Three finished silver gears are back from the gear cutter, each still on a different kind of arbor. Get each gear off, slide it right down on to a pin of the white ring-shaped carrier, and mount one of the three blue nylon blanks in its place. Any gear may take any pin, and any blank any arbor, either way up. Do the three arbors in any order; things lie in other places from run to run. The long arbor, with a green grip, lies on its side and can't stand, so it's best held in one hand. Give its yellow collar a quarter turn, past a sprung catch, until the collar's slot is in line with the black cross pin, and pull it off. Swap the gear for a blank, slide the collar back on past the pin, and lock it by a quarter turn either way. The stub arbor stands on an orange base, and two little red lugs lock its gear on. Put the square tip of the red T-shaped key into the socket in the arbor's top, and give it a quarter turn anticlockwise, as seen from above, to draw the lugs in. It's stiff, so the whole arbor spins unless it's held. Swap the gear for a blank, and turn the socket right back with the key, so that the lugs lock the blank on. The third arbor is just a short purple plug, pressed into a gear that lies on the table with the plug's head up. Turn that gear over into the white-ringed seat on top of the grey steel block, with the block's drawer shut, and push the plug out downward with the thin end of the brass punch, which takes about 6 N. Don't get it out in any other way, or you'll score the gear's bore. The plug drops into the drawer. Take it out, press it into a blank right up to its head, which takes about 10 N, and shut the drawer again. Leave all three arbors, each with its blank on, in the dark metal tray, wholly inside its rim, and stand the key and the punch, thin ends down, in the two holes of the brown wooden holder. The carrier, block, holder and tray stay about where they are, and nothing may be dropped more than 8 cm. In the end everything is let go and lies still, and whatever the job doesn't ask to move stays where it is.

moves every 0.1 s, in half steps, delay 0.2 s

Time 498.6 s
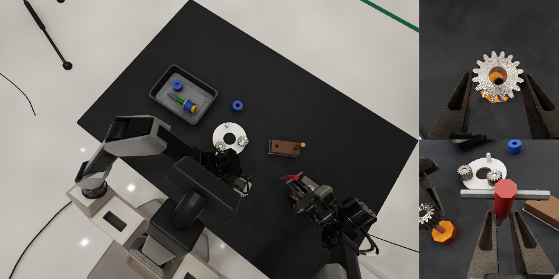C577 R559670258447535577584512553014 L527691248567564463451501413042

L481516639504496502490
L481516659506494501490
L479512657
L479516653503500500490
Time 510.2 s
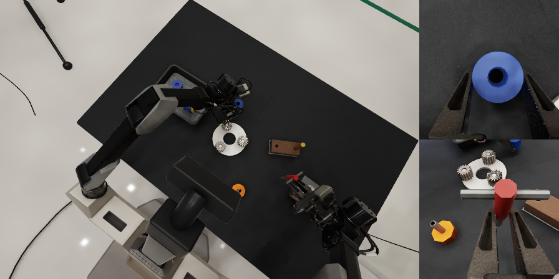C577 R559670258447535577584512553014 L527707333561576522533501406043

L500428396499504498490
L501416377499506496490
L499416374
L496434374499502498490
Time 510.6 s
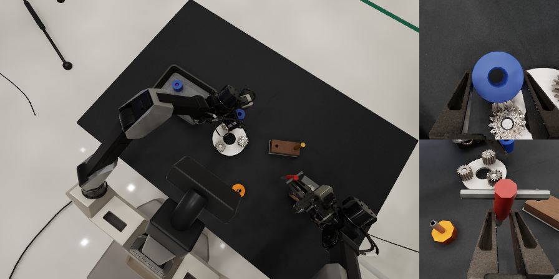C577 R559670258447535577584512553014 L528699317560577521532500405043

L496448376
L494468405498500501490
L492482426
L494490422
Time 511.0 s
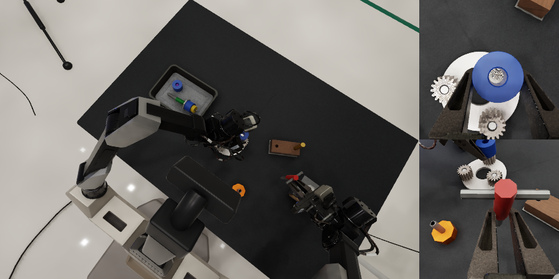C577 R559670258447535577584512553014 L528687294561576521532500405043

L495494406
L498500372
L498510357
L496530354499504506490
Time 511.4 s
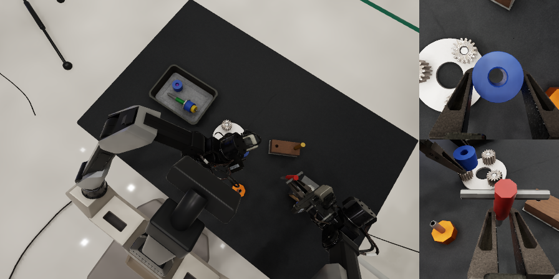C577 R559670258447535577584512553014 L527683278561576522534499406043

L493544363500504507490
L493544400502500506490
L498536430502498503490
L500524463
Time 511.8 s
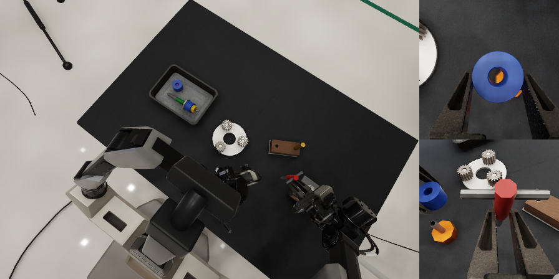C577 R559670258447535577584512553014 L526686253560577522535499406043

L503516483
L501514494
L500516500
L501518504
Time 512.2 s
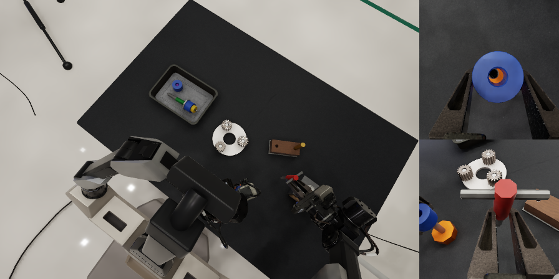C577 R559670258447535577584512553014 L526690247560577523536500407043

L499520506
L499516506
L498512501
L500510500
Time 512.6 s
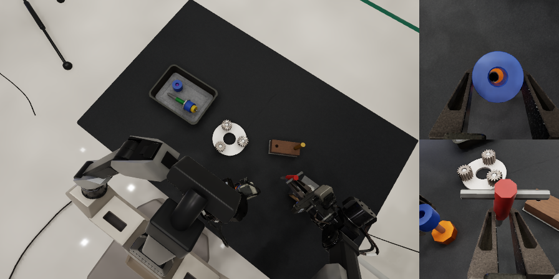C577 R559670258447535577584512553014 L526691247560576523537499407043

L500508500
L500508500
L498508501
L498508501
L500504500
hold
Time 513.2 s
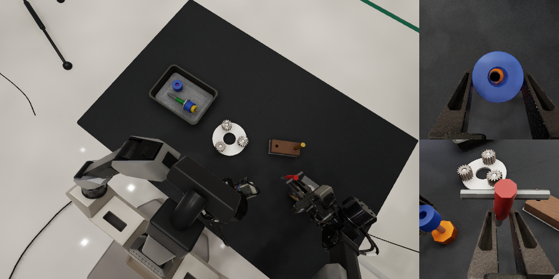C577 R559670258447535577584512553014 L526692247560577523536500407043

hold
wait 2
L497506500
L494510499
L496512501
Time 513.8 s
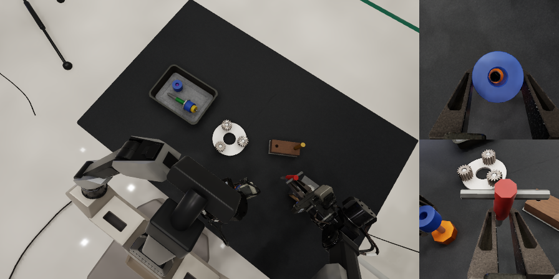C577 R559670258447535577584512553014 L526693247560577523536500407043

L498510501
L500512503
L498518501
L498526501
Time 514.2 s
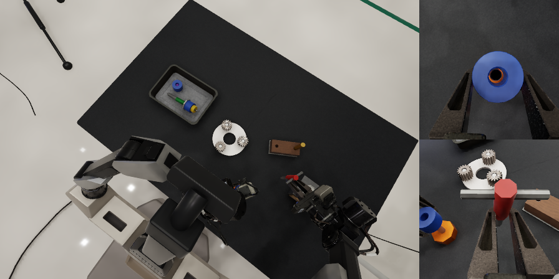C577 R559670258447535577584512553014 L525694247560577523536500407043

L497532500501500502490
L497536500
L497536500
L498534501
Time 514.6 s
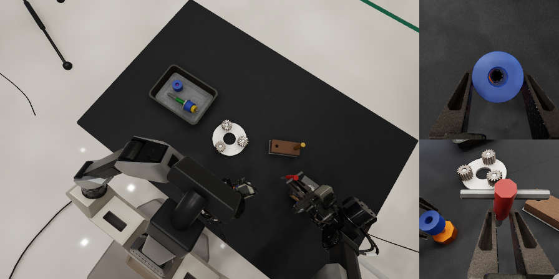C577 R559670258447535577584512553014 L525699247560577523536500407043

L500534500
L500524500
L500516500
L500508500
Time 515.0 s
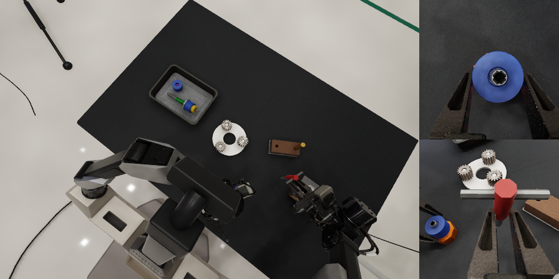C577 R559670258447535577584512553014 L525704247560577523536500407043

L501508502
L501506502
L500506500
L500504500
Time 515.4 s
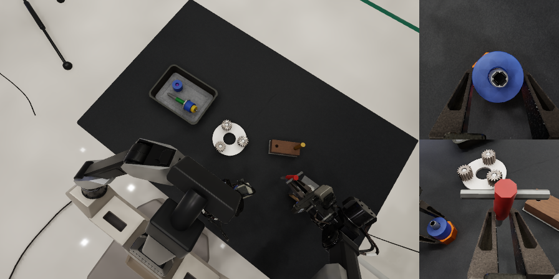C577 R559670258447535577584512553014 L526706247560577523536500407043

L500504500
L500506500
L498506501
L498506501
L498504501
L498504501
L498504501
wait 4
L500502500500500500514
L500502500500500500514
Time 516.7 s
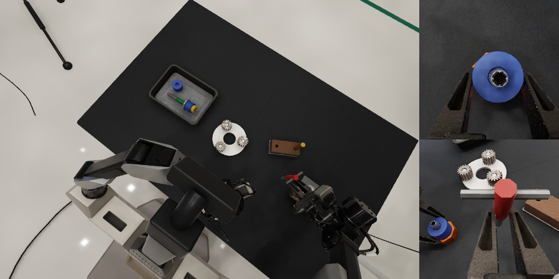C577 R559670258447535577584512553014 L526706247560577523536500407043

L497502500500500500512
L500492497
L503490498
L504490499
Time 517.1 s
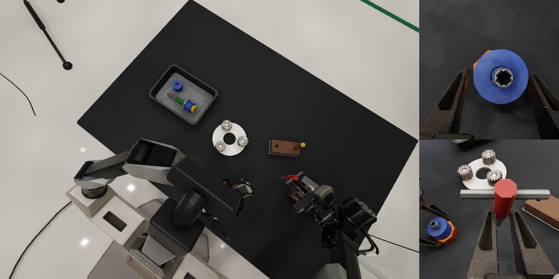C577 R559670258447535577584512553014 L525707248559577523536501407054

L503492500
L502494499
L502496499
L491474494
L481452491
L478442497499512488513
L477448509499522478513
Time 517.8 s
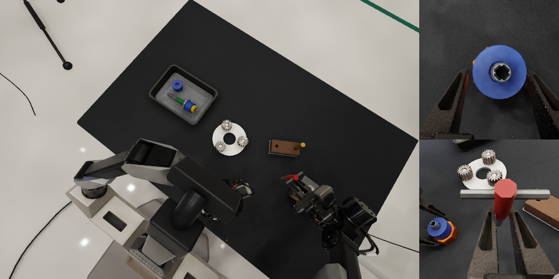C577 R559670258447535577584512553014 L524706247559578523535501406054

L479470518499524478507
L487482520499524478500
L496490515500522480500
L496496511500520483500
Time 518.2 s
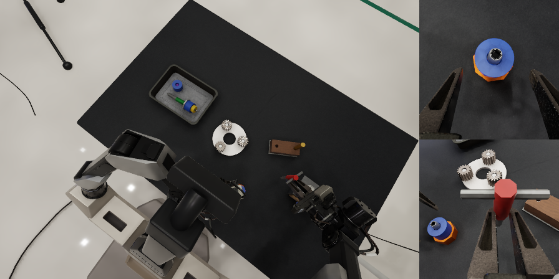C577 R559670258447535577584512553014 L521698246571570512519498402067

L494506509499522481500
L492516513497526480500
L489538516497540470500
L491554514497554460500
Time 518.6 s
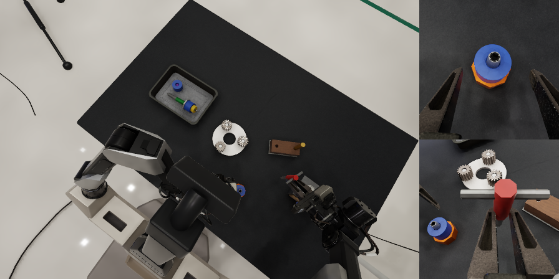C577 R559670258447535577584512553014 L521697246581558498501495400067

L489560516501546464500
L492556509503536470500
L497532500501520484500
L497524502
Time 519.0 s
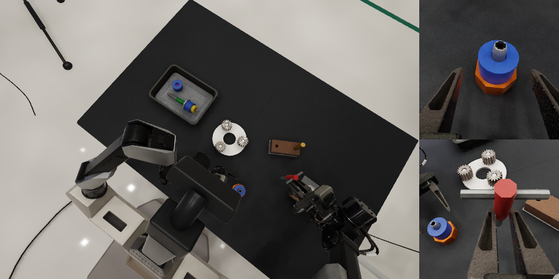C577 R559670258447535577584512553014 L521701248589533468466499406067

L498512501
hold
hold
L512512496500498497500
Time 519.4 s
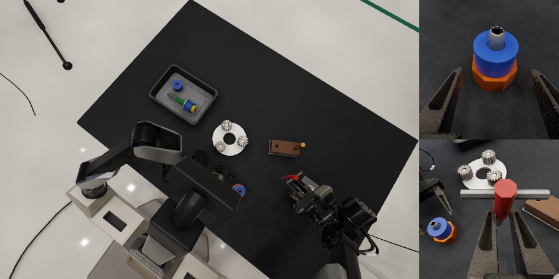C577 R559670258447535577584512553014 L520705248588530463461500408067

L526522491501498494500
L528536487
L524542485
L516530488
L508518491
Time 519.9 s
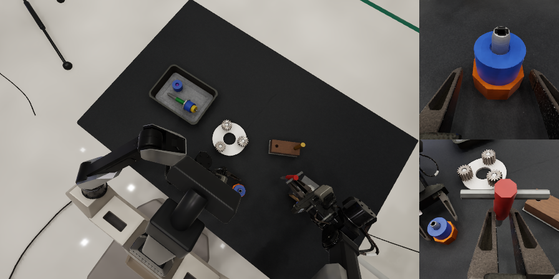C577 R559670258447535577584512553014 L524708247589528464462502407067

L504508495500500500493
L502504499500500500493
L502502499500500500460
L503500500500500500460
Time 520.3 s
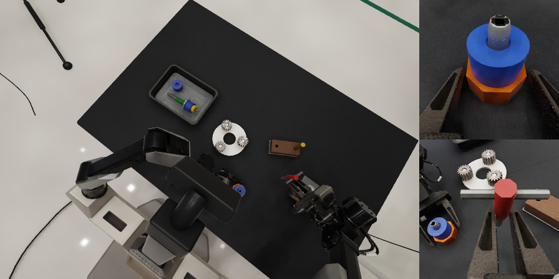C577 R559670258447535577584512553014 L525711246589528464462501408063

L500500500500500500460
L500500500500500500460
L500500500500500500460
hold
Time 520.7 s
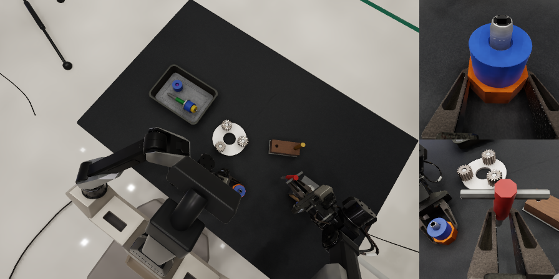C577 R559670258447535577584512553014 L526711246589528464462501408050

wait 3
L503482500
L505462504498500497490
L505466504497504500490
L509470508496508498490
L514472515492516503490
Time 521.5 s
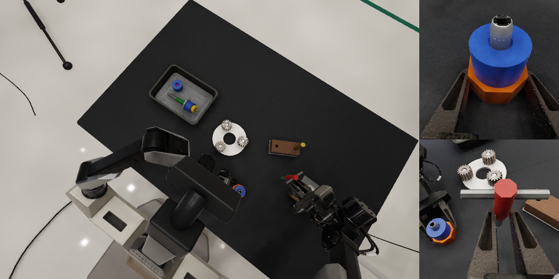C577 R559670258447535577584512553014 L525711246588530463461500408050

L518474521490522507490
R479506495495498504490 L520470520484534515490
R457510489492498509490 L521468515478544521490
R426518480482498516490 L521470515477546522490
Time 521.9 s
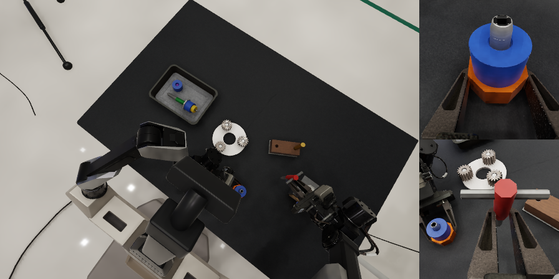C577 R559670258446535577584512553014 L525711245577535447447489416050

R407522475477498519490 L520472513475546521490
R411522477479500518490 L509482506480538517490
R427522482479502515490 L500490497484532512490
R454516489487502510490 L498496494490518507490
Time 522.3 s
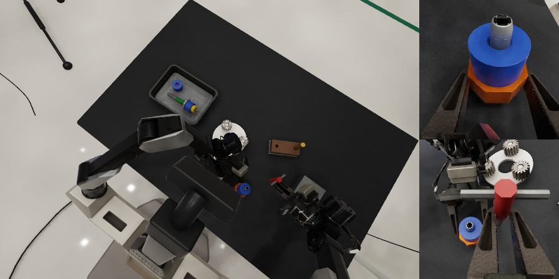C577 R545675255442539572581530550014 L527706246550535421427467440050

R475508493494502505490 L503500498497506502490
R490508497 L504496502
R493510498 L505490504
R493510498 L502490503
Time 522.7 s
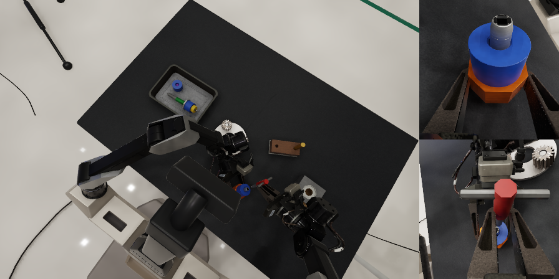C577 R537678253441541569580539545014 L526707245538533414423460451050

R489512498 L502490503
R492508499 L502492503
R497504500 L502492503
L501492502
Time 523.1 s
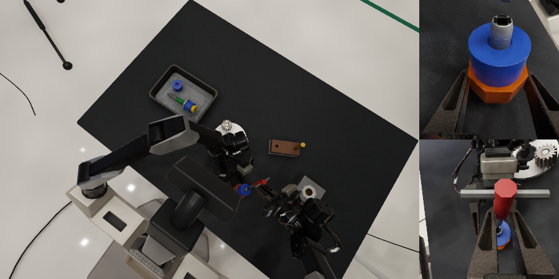C577 R536679253441541570580539546014 L526707245538533414423460451050

L501494502
hold
hold
hold
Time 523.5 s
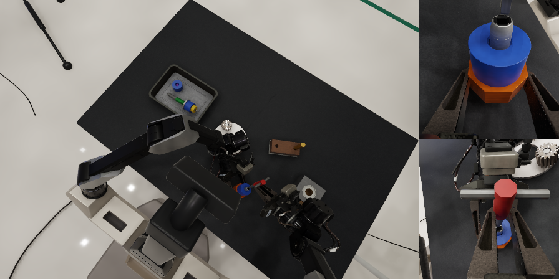C577 R536680253441541569580539546014 L526706246539532414423461450050

hold
R502504496502500503490
R504506492504500505490
R501508492
R498506497
R497504500503498500490
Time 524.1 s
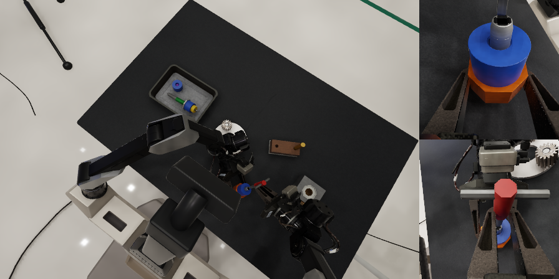C577 R536680252440539570580539546014 L526706246539532414423461450050

R497504500
R495508496
R493510498
R495512496
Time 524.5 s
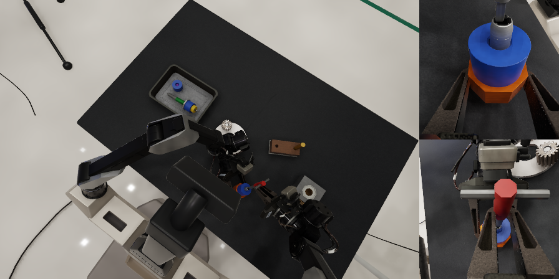C577 R536681252440538570579539547014 L526706246539532414423461450050

R496512498
R497508500
hold
hold
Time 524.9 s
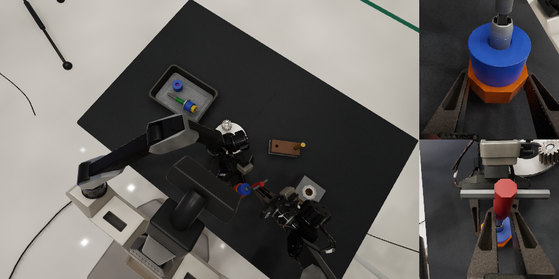C577 R535683251439538570579539547014 L526706246539532414423460450050

hold
hold
R494500495496508498490 L499500498500498500490
R488500491493516498490 L498500497
R490494493490528493490 L498496497501496502490
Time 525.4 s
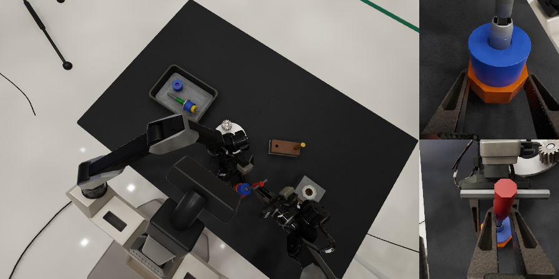C577 R535683251440538570579540546014 L526706246539533414423461450050

R493490498490538490490 L500492500501492502490
R494486499490542490490 L502490499503490500490
R494486499488542491490 L500490497504492499490
R494486502487542492490 L500490497504492499490
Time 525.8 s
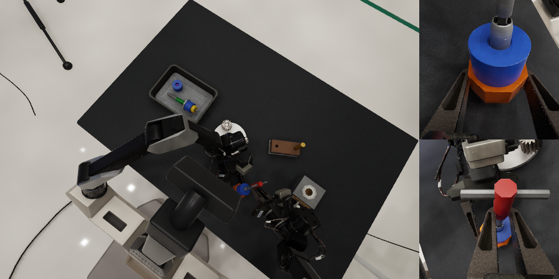C577 R535684251460548578590539522014 L526707246541534416425460447050

R495486504487542492490 L500490497503492500490
R495488504487542492490 L500492497503492500490
R494492505485542494490 L501494494503492500490
R493492508485542494490 L500494497503492500490
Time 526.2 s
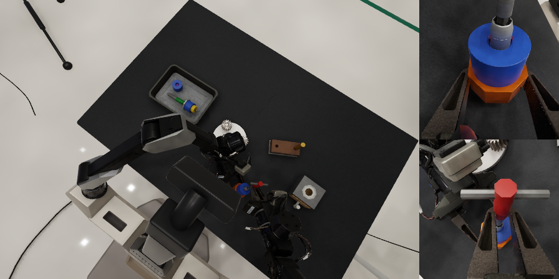C577 R535684251490560580593534487014 L526707246546536419429461442050

R493494510485542494490 L499496498504492502490
R493496510485542496490 L499496498504490502490
R491498512483542497490 L499498498504490502490
R490500510482542496490 L500496497503492500490
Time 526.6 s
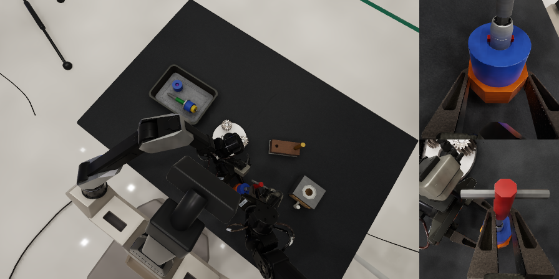C577 R535683251518568571585526453014 L526706246550538423432462437050

R491502512481542494490 L502498499503492500490
R496502511480544493490 L502498499504490502490
R497502510480546490490 L503496500504490502490
R499500506483536490490 L502496503503492500490
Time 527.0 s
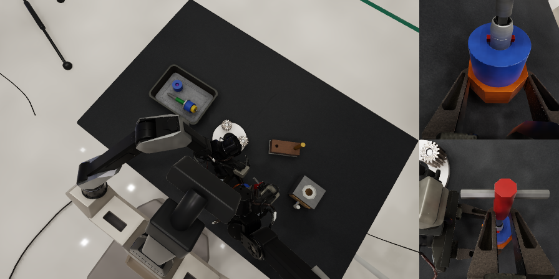C577 R535684251541576551565515425014 L526707245554541426436463433050

R500504503486524491490 L504498505503492500490
R498504501491512494490 L502498503500494500490
R500502503 L504496505
L502496506
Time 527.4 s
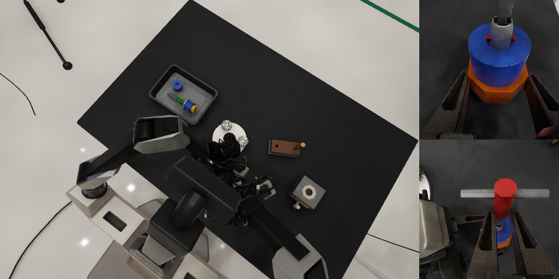C577 R536683250555577532546504411014 L526707245556542429439463430050

L504496505
R501500502511476504490 L504496505499502498490
R502500503520450510490 L502496506498506497490
R509488496520468510490 L503492498498508494490
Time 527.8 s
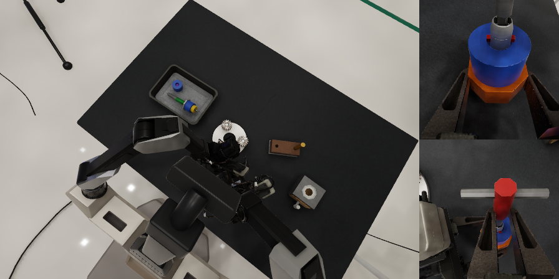C577 R535684251555577533549503413014 L526707246557543430440463429050

R512480493516486508490 L506490495499504496490
R516470495508498504490 L504494495
R517464500
R514472502 L496506498
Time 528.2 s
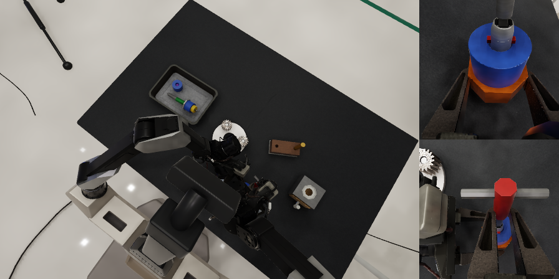C577 R536682252545575549563512423014 L527706246556541428438464431050

R508484501 L497506502
R503494500 L498504501
R503496500 L498504501
R503496500
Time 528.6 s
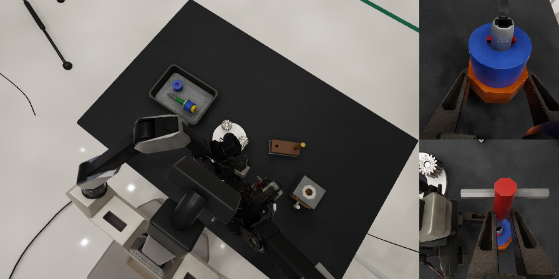C577 R537679252544575549563513423014 L527706246556541428437463431050

R503496500
R503496500
R503496500
hold
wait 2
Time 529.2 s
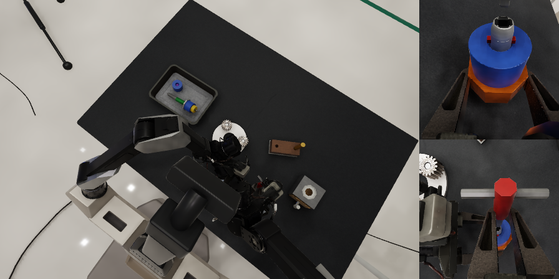C577 R537679252544575549563513423014 L527706246556541428438463431050

hold
R501496502 L492504496505492494490
R504492502 L484504489509484486490
R507494500 L480500483515476476490
R513498498498500501490 L487494482521470467490
R535500494497500500490 L492502493523466471490
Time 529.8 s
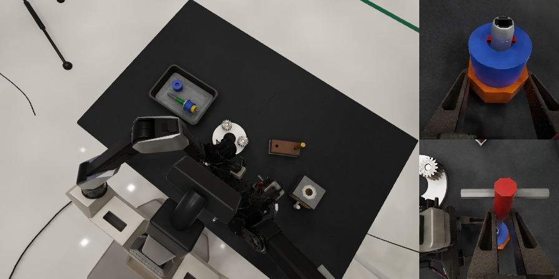C577 R538678252544575549563513423014 L526708246564541436442472424050

R556502491 L494514499524466475490
R596498491502500499490 L497526500512478483490
R623498491502496499490 L500530493504492489490
R636488496506498498490 L502522496
